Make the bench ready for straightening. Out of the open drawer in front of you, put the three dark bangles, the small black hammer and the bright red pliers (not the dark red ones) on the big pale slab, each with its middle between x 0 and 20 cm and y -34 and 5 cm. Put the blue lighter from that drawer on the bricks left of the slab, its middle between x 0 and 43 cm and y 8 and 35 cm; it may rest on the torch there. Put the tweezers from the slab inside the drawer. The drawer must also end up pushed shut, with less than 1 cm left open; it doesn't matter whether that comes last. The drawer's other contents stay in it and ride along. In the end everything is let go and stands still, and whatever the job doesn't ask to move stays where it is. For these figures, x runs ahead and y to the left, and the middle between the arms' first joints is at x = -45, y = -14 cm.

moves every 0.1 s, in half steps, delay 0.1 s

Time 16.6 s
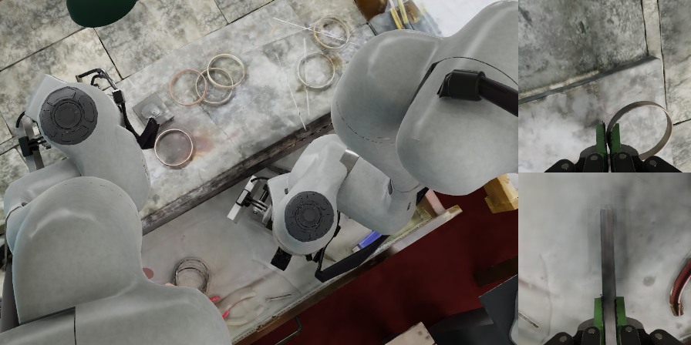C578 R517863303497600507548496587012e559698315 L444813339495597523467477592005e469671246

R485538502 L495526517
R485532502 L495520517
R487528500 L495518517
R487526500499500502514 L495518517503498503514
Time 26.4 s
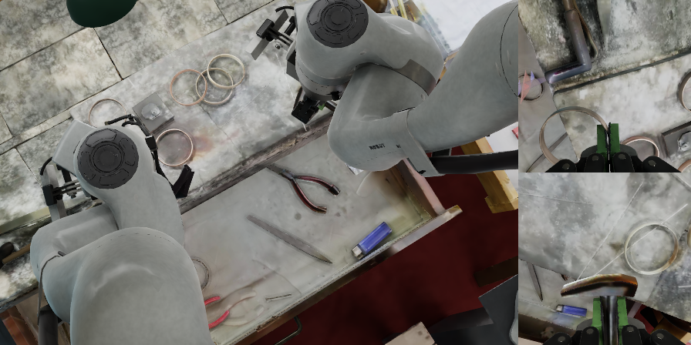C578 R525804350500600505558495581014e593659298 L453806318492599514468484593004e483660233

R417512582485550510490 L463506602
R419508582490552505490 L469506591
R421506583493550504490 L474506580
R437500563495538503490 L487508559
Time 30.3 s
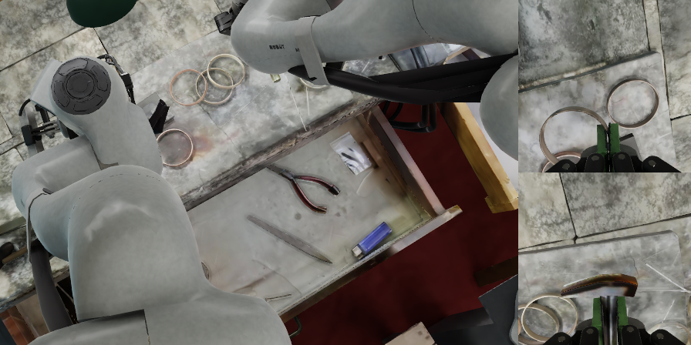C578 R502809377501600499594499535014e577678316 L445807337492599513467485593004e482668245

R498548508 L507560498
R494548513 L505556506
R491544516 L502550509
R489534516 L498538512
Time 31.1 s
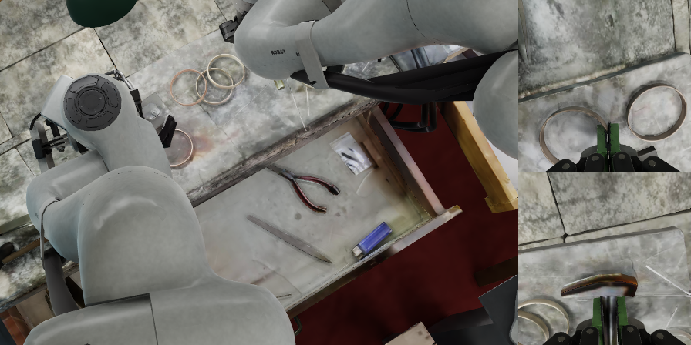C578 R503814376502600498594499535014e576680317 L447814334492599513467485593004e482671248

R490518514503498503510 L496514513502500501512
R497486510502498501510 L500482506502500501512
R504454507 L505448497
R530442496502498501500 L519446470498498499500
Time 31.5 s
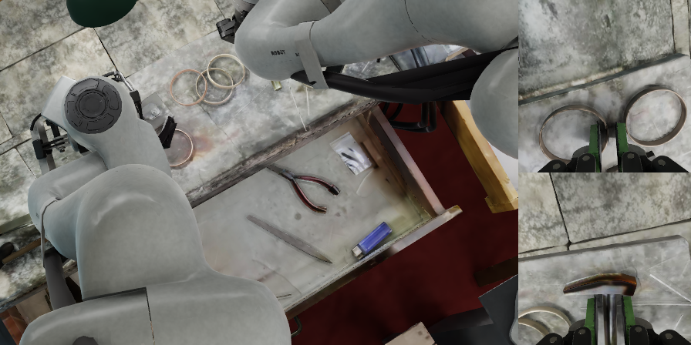C578 R502815378500600500594500535024e576679317 L447815336491599515467483593016e482671248

R560440482504496499500 L533450439496496499500
R589446468 L546464409492494498500
R607454457502494499500 L554476389492492498500
R614458453504494501500 L556480381493490496500
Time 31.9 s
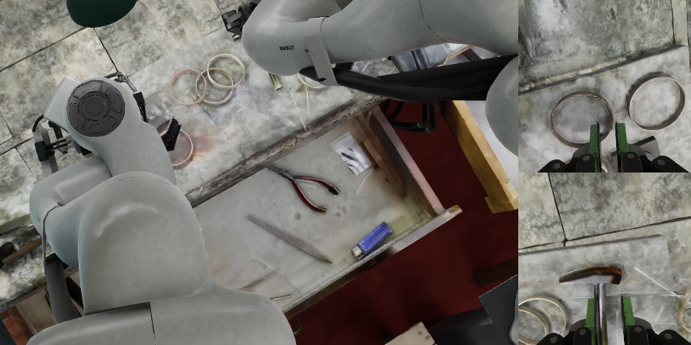C578 R507808378499600502593500537024e580674314 L451812330492599514467485593016e483668245

R615462451503494503500 L554480382495490496500
R613462450503496503500 L553480384495490496500
R612462448503496503500 L553480386494490498500
R608462447505496504500 L554480389496490499505
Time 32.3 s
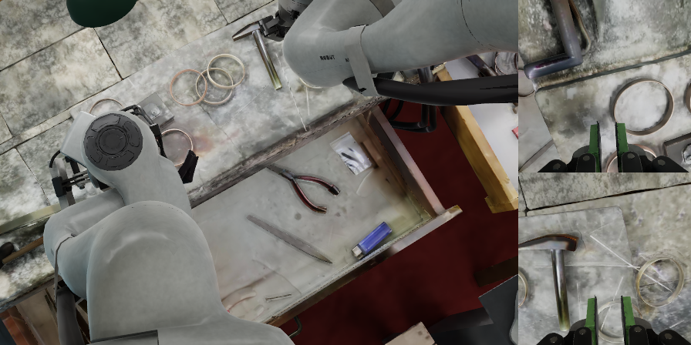C578 R520805376498600504592500539024e587667309 L457813319494599511465488593016e485664239

R606462446505496504500 L554482389496490499505
R604462445503496503500 L553490391497492497505
R606460446503496503500 L553498391497492497500
R605460448503496503500 L550514396495490496500
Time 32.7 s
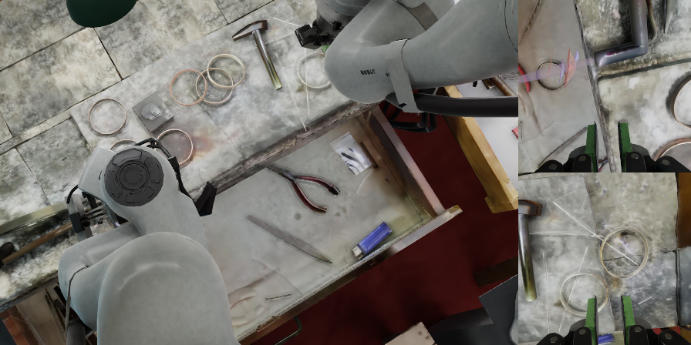C578 R533802371497600507591500542024e594660303 L463814306494600508462490592021e487660234

R605460450505496504500 L550526402495490496500
R605462450505496504500 L548540416495488494500
R603462449505496504500 L543552425497488495500
R603464449506496502500 L531568438497490495500
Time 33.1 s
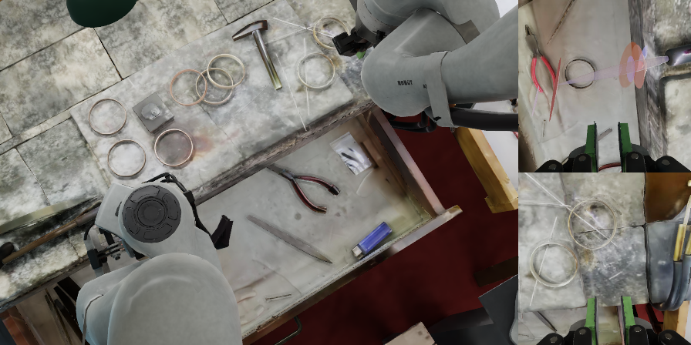C578 R545798368495600509590500544024e600655295 L469819294496600505458493591021e487660233

R605464450508496502500 L518582447495494496500
R605464450508496502500 L509590455494494498500
R605464450507496504500 L508594461494494498500
R602464451508496502500 L510596467494494498500
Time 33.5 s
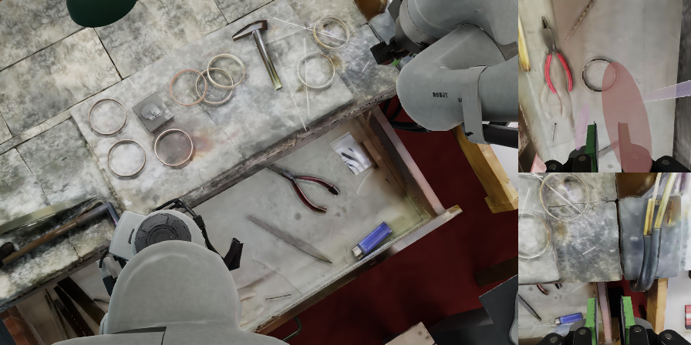C578 R558795364494599511588500547024e607651286 L473830287498600504455495589021e484665241

R595466455508496502500 L512594474495496496500
R570472460506498502500 L509570484
R556476465 L508562488496496499500
R545480469 L507552490
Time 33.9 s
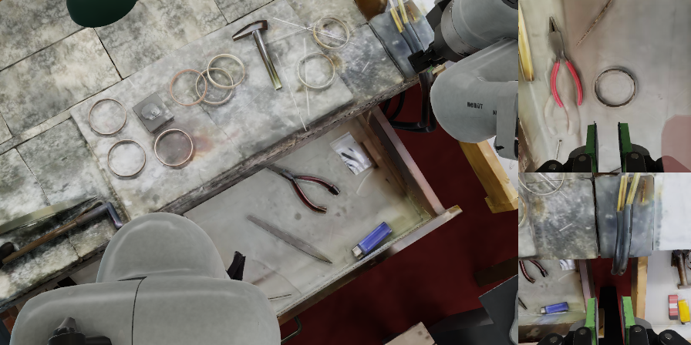C578 R570791360493599514587500549024e612649276 L474844283499600501452498588021e478676253

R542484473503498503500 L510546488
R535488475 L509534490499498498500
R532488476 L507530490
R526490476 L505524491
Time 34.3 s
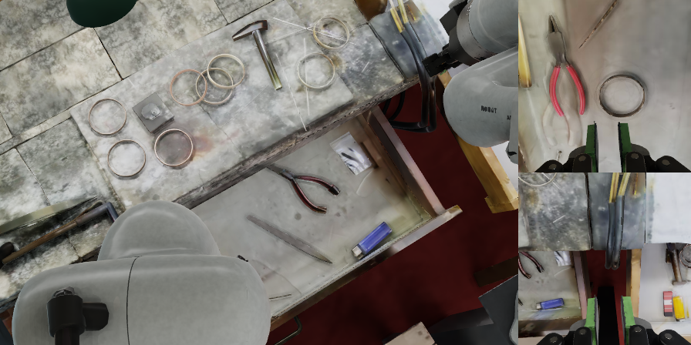C578 R574790359492599514587500550024e614649272 L475850282499600500451499587021e476682257

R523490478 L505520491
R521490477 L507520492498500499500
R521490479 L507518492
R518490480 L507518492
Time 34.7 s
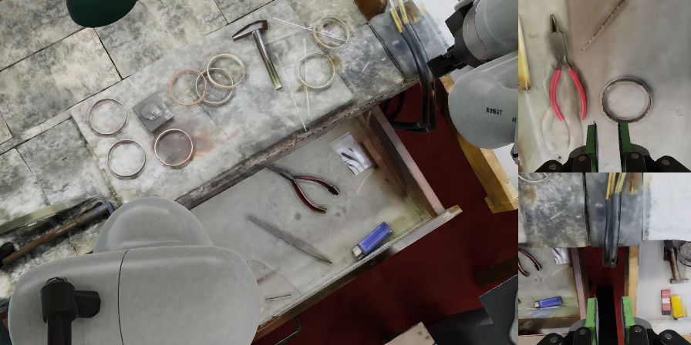C578 R575790358492599514587500550024e615649271 L475852281500600500451500587021e475685259

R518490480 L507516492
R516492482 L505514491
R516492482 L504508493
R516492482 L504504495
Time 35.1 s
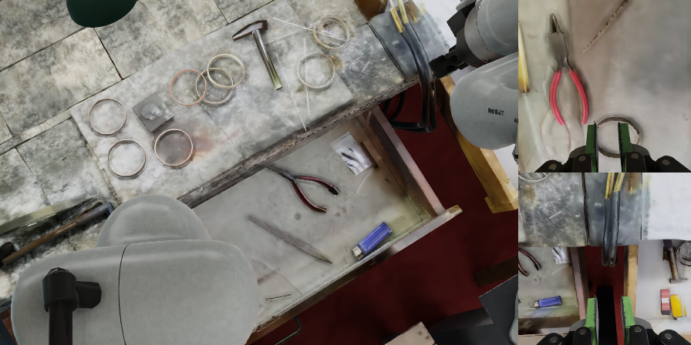C578 R575789358492599515587500550024e616649270 L475855280500600500450500587021e474687261

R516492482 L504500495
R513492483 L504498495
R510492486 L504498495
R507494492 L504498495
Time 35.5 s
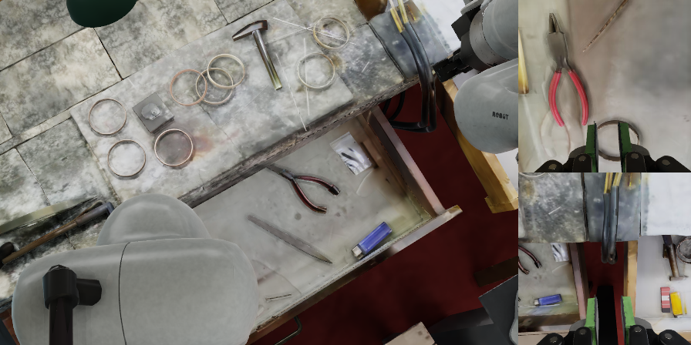C578 R577789356491599515587500550024e617649268 L475855281500600500450500587021e474688261

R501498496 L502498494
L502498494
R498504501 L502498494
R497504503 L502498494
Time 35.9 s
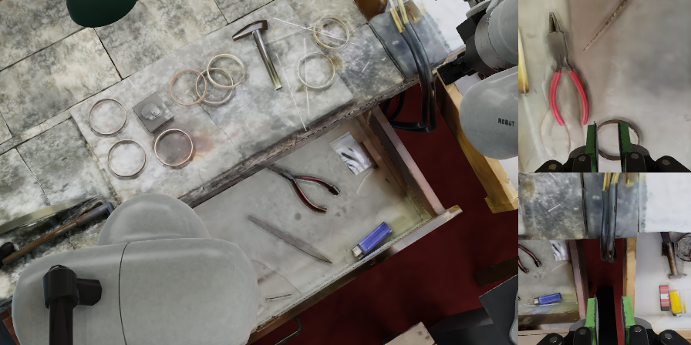C578 R577788356491598516587500549024e618649266 L475856281500600500451500587021e474688261

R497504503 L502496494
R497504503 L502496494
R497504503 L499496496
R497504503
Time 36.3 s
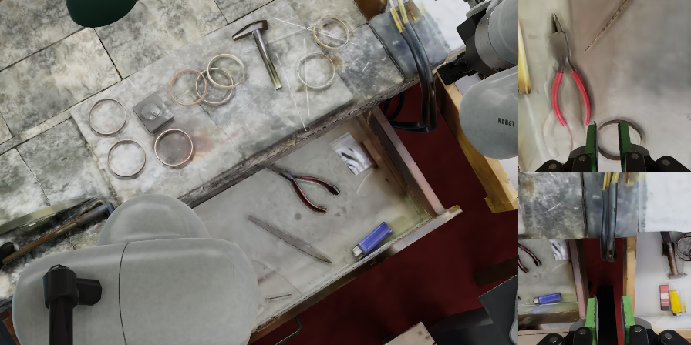C578 R577788355491598516587500549024e618649266 L476856280500600500451500587021e474688261

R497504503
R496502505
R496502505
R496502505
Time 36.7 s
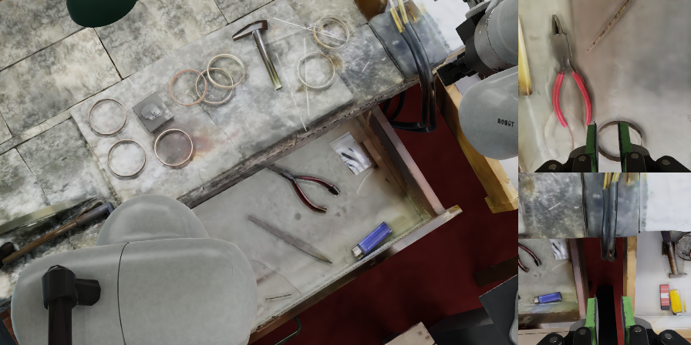C578 R577788355491598515587500550024e618649266 L475856280500600499452500587021e474688261

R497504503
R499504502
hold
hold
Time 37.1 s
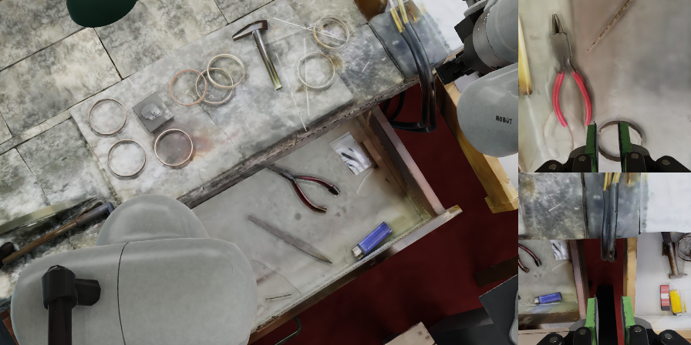C578 R577788356492599515587500550024e617649267 L475856280500600499451500587021e474688261

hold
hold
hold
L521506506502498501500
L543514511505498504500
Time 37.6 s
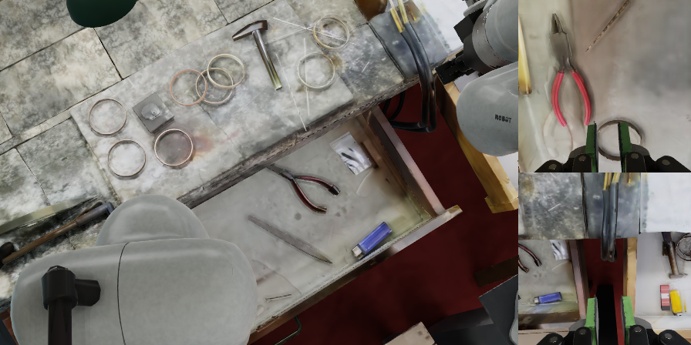C578 R577789356492599515587500550024e617649267 L476855280500600500451500587021e475688261

L558520515507500504500
L565530513508500507500
L556536508507500506500
L544540505504498507500
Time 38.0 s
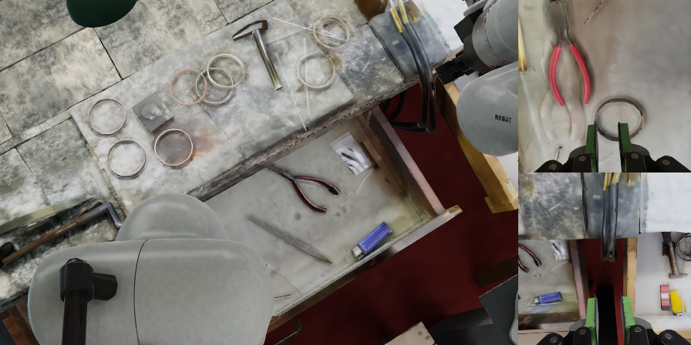C578 R577789356492599515587500550024e617649267 L483855283500600504451496587021e478688262

L528540504502496507500
L519536508503496505500
L512554510
L503574509
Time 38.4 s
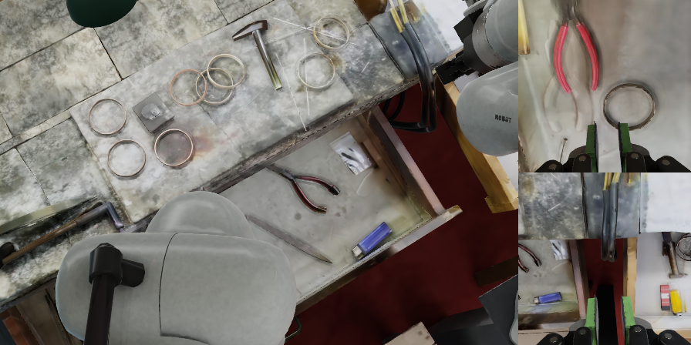C578 R577789356492599515587500550024e617649267 L489857283498600506452494587021e483692265

L500584506
L500588506
L499580504e509582534
L497568503
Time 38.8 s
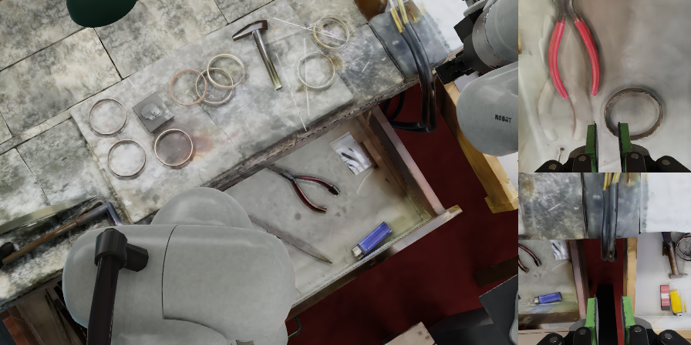C578 R577789356492599515587500550024e617649267 L489863283498600506451494587021e483697267

L495552503
L493540504
L493532504
L494528507
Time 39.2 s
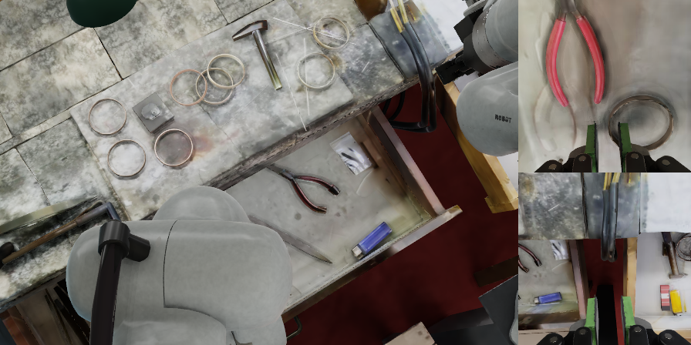C578 R577788356492599515587500550024e617649267 L490867282498600506450494586021e483702269

L493528504
L493528504
L495528503499500504479
L498522501499500504479
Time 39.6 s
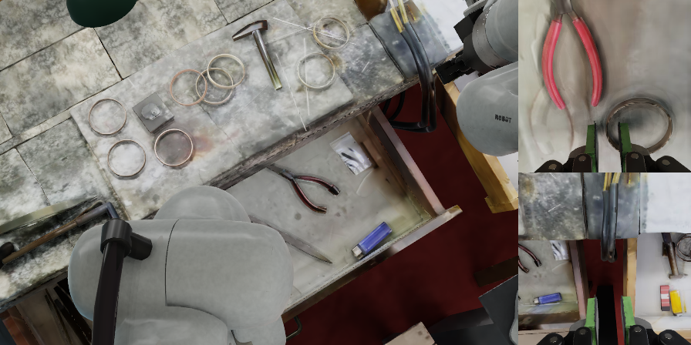C578 R577788356491599515587500550024e617649267 L489868283498600506450494586020e483703269

L499514502499500502480
L499504502
L498468501
L497432503
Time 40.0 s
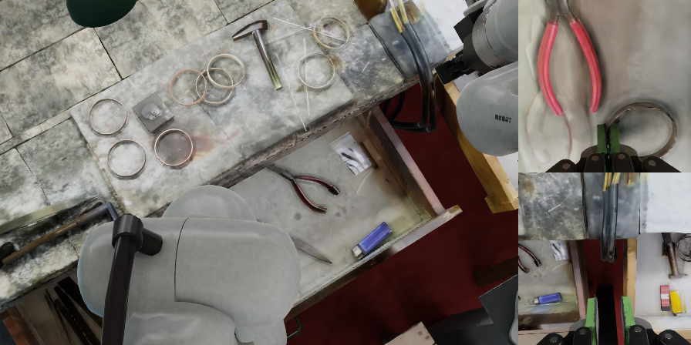C578 R577788356491599515587500550024e617649267 L489870283496600506450493587004e485704270

L486386511
L477344514496500499496
L479360500494500498496
L473344494492500498496
